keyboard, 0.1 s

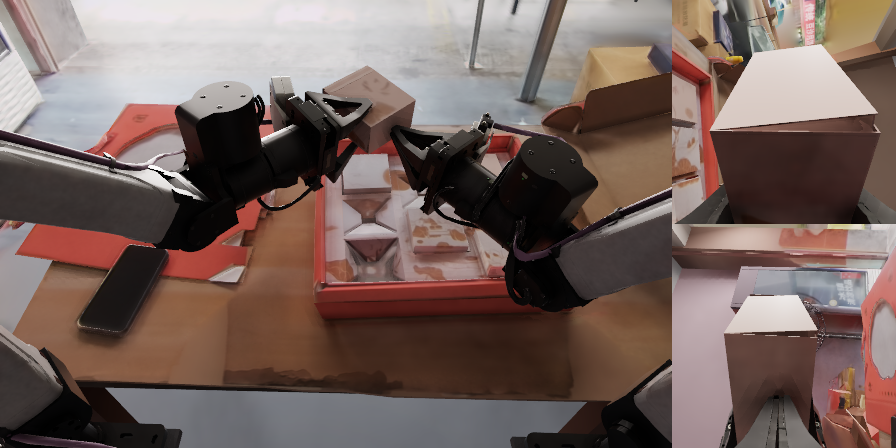R 71 332 462, -66 -16 74, -9 99 13, 0. L 19 320 478, 78 1 62, 13 -98 -15, 43. Camera 579, -2 73 69, 100 3 0

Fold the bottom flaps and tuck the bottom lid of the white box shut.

R> a1 w1 L> x5
